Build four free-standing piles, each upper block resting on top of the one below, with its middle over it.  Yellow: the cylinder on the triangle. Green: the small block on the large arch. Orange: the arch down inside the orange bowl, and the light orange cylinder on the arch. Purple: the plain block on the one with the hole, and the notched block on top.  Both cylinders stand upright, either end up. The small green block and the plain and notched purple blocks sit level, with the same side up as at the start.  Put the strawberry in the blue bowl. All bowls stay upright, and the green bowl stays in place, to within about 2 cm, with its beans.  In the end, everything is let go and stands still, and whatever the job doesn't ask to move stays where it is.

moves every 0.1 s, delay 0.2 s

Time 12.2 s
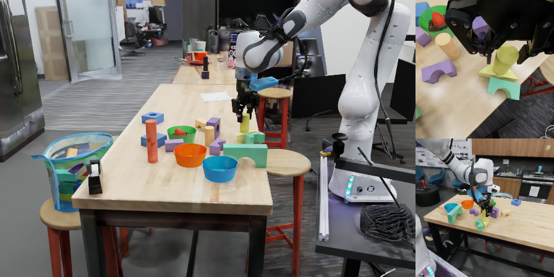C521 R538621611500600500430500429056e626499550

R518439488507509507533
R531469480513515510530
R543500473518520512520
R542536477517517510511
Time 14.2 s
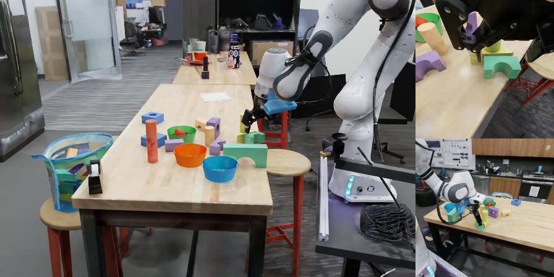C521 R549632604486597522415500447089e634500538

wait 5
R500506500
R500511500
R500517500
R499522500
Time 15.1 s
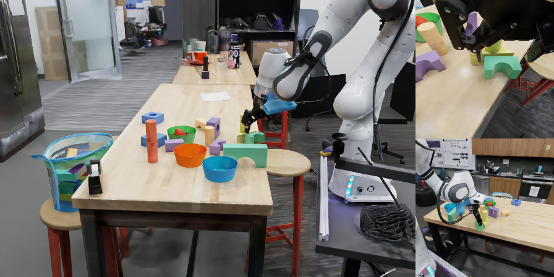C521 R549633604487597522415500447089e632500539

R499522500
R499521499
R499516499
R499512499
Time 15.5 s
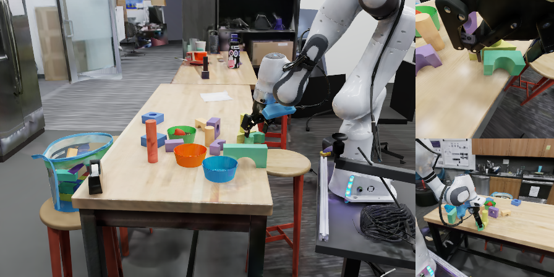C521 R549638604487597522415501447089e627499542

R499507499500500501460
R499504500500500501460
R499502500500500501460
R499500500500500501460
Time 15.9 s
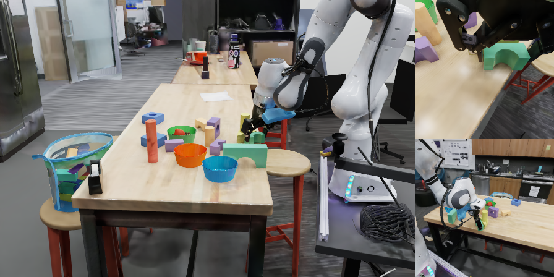C521 R549642604487597521415501447075e623499545

R499500500500499501460
R499500500500499501460
R499495500500499501460
R500491500
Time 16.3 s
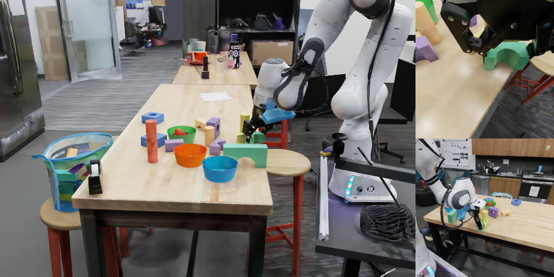C521 R549642604487597521415500447070e623499545

R500473500
R501455500
R503437495500500500490
R505424489500501500490
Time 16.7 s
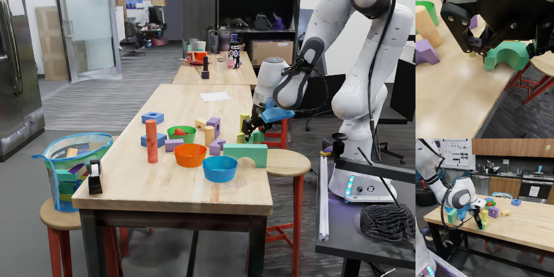C521 R548639605487597521415500447070e627500542

R510429468500505501490
R515439450499509501490
R515461429499515502490
R513478416499520501490
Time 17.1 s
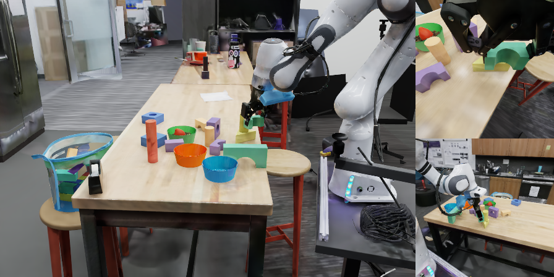C521 R548620602489597523413501451070e642503532

R506492411500523501490
R499498413500524501490
R487500419499525501490
R477500422498525501490
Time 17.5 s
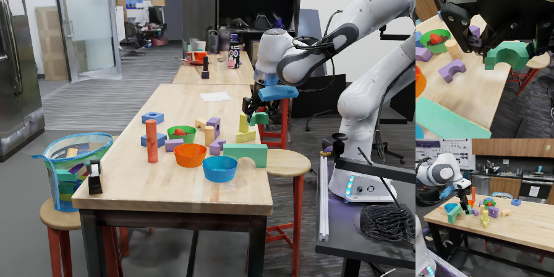C521 R547614578492596526405501470070e655509522

R468500431497523500490
R463502438496521499490
R470509454495516497490
R478514469494512496490
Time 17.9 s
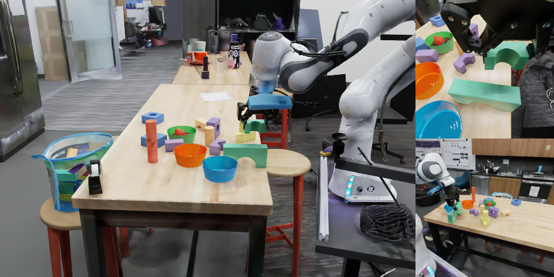C521 R540614558494595530400497491070e653510519

R489513482494508496490
R496508489495505497490
R499503492496503498490
R500500493497501499490
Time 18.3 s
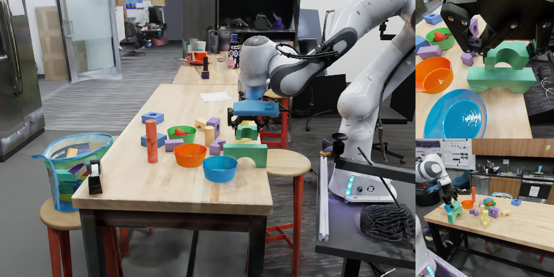C521 R534617552499596528400499501070e644506520

R501499494
R502499494
R502500494
R503500496
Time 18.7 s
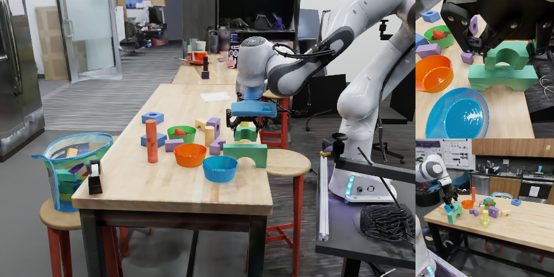C521 R533617552499596527400499501070e643506521

R503499497
R502499499
hold
hold
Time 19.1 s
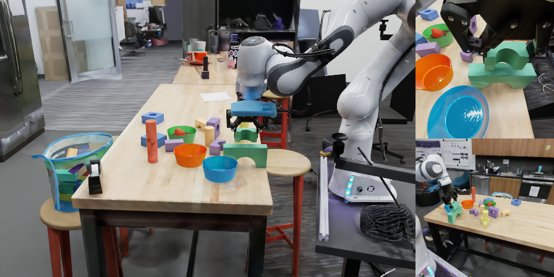C521 R534617551500597526400499503070e643506521

hold
hold
R500504501
R500509500500501500490
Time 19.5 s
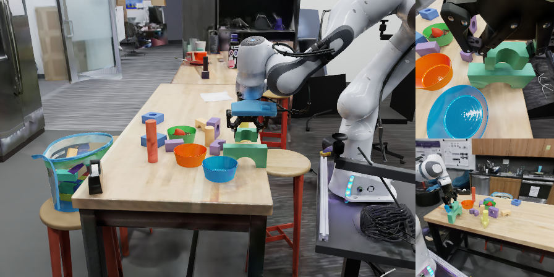C521 R534617550500597525400500502070e643506521

R500512500
R499516501
R499516502
R497515502
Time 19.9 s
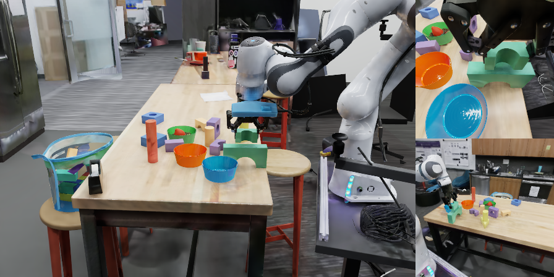C521 R534618550501597526400501501070e642506521

R496513502
R496511502
R496509502501502502490
R496508502501502502490
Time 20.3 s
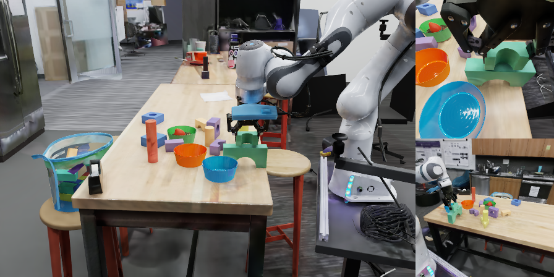C521 R535621550502597525400502501070e640505521

R496507502501502502490
R496507503501502503490
R497506503501502502519
R499505503501501501519
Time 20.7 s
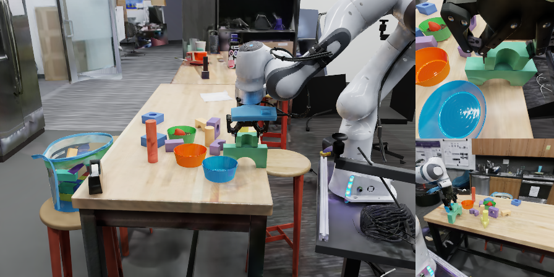C521 R534621550502597525400501502070e639505521

R499502502501500500519
R499500502501500500512
hold
hold
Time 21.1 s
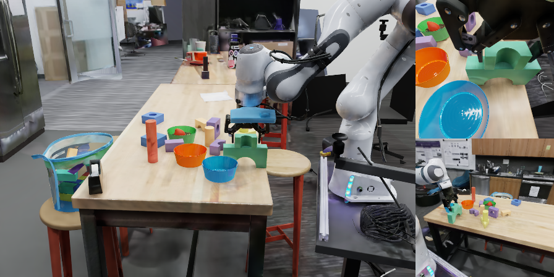C521 R534623550501597525400500503089e638505522

hold
hold
hold
hold
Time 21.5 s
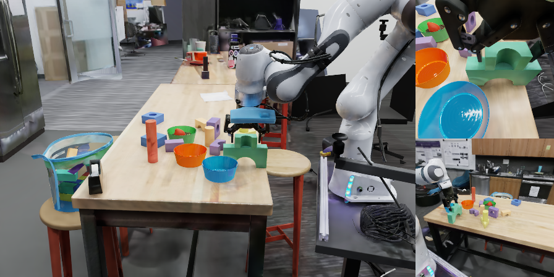C521 R534623550501597526400500503089e639505522

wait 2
R500494500
R500488500
R500471501
R500456502500499500500
R493454510499492499472
R485460517497485499472
R470475532495475498475
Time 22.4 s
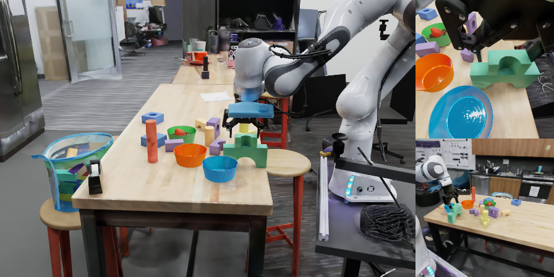C521 R531615552499597526400499503086e640505522

R458488543493467496486
R445498552491461495500
R436505557490458494500
R431508559489457493500
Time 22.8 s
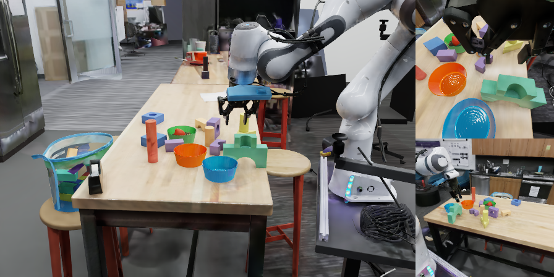C521 R522607563493597523403499476061e636503527

R428509558489456493500
R425510558490456493500
R424511558491455492500
R426524557493456492500
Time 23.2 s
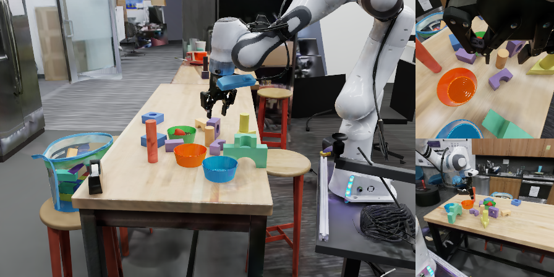C521 R504607581491599512421500439061e617501544

R429536555493456490500
R436549550494460490500
R441557546495463491500
R456548533496473493500
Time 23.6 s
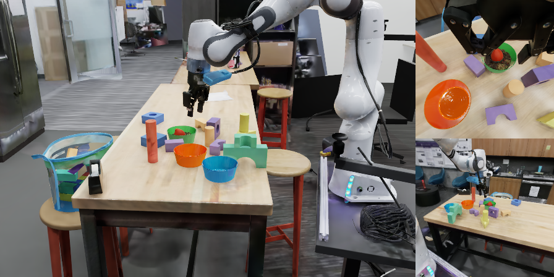C521 R485614598494600505453501412061e597507561

R469535521496481494500
R482518510497488496500
R491504503499492497500
R497497499500495497500
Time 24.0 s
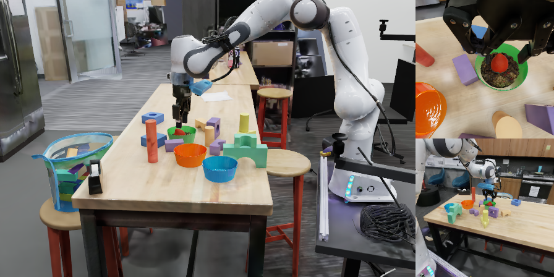C521 R474628607498600500472500404061e583517573

R500496497500496497500
R502497496500496497500
R502499496499497497500
R502500497499497498500
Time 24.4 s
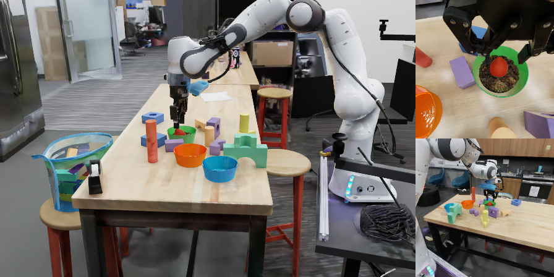C521 R472627608498600500474500404061e581519575

hold
hold
hold
hold
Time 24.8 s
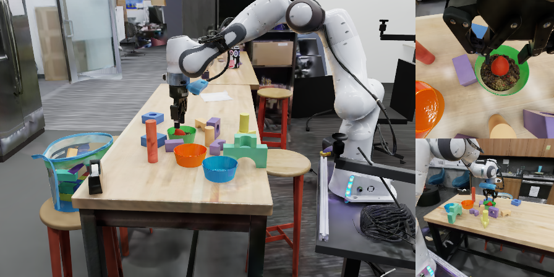C521 R473627607500600500477500403061e580519575

hold
hold
R499499498
R500499498
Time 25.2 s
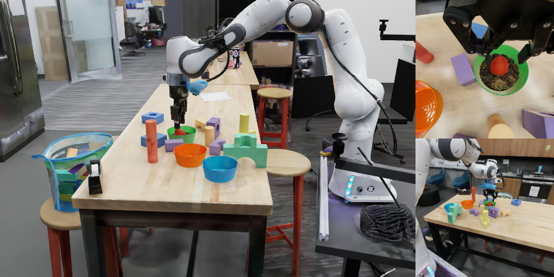C521 R473627607500600500477500403061e580519575

R500506498
R500513499
R500521499
R499527500
R498527500
R497525501
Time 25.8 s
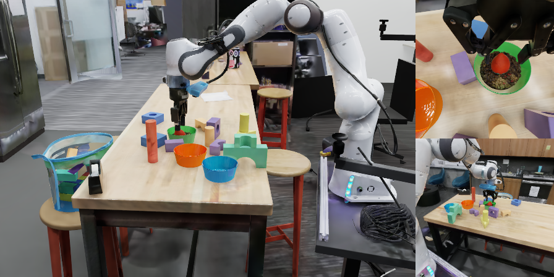C521 R473631607502600499476499403061e579520575

R497518501
R498513501502500502500
R498508501502500502460
R498505502503500502460
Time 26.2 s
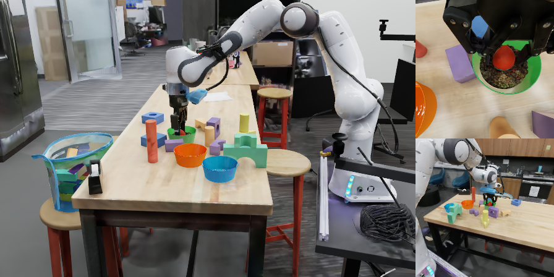C521 R473637606502600498476498403061e577522577

R499503502503501502460
R499502503503501502460
R499502503503501502460
R499502503503501502460
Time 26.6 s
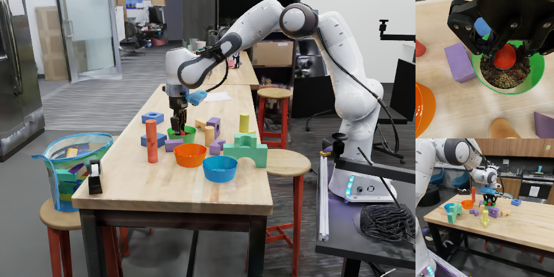C521 R473638606502600498476498403044e576523577

R500502502502501502460
R501502501
R503502500
R504502500
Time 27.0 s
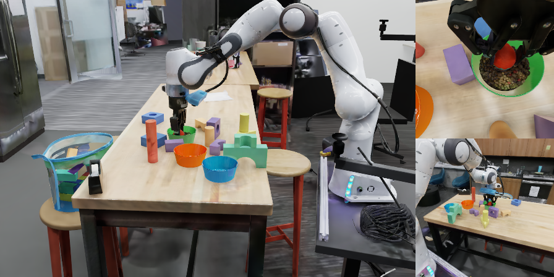C521 R472638607500600499476499403044e576523577

R504502499
R504502500
R504502500
R504502500
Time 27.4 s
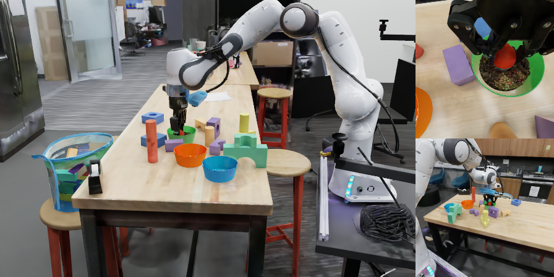C521 R472638607499600500476500403044e577522577

R504502500
R504497500
R503493500
R503474499
R502455499
R502435494500498499490
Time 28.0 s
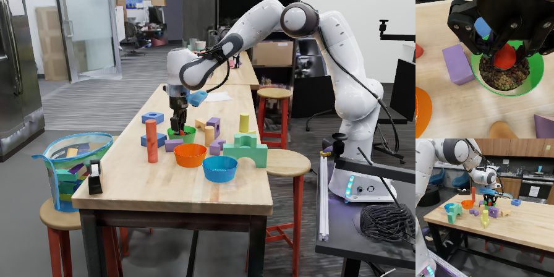C521 R473638607500600500475500403044e578521576

R502419488499496500490
R508425470498489500490
R515436454497483501490
R525458436497476500490
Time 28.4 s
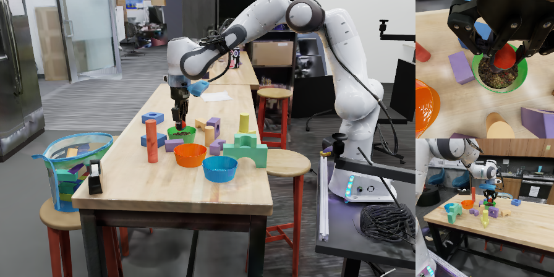C521 R475623606501600502477502403044e582516572

R534475424497472500490
R540484418498469500490
R542487417498468501490
R540486418499468503490
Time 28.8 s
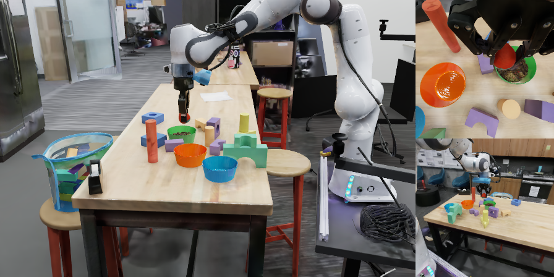C521 R482615588503600501501501400044e591509563

R540485419499468503490
R539485420499467504490
R538484420499467504490
R536489421499467504490
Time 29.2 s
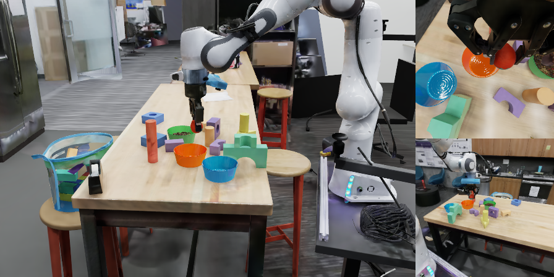C521 R495616564504600500531499405044e602503553

R535494421499467504490
R530508427499470504490
R525519434498473504490
R515519452498480504490
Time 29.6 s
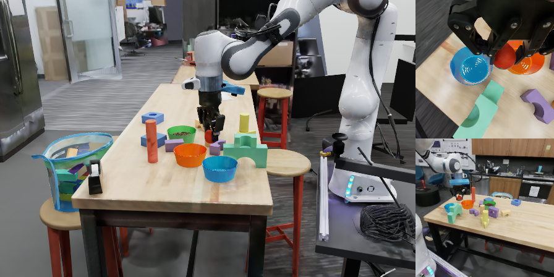C521 R507618541504600502558499419044e612501544

R506514467497486504490
R497502481497491504490
R491493487496494503490
R488489488496496503490
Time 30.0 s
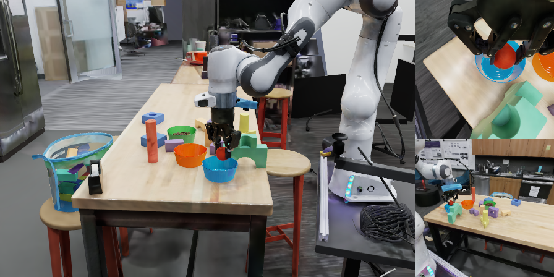C521 R515627532503600503570500428044e615500541

R486487488496497503490
R486487488497497503490
R486487488497497503490
R488487489497497503490
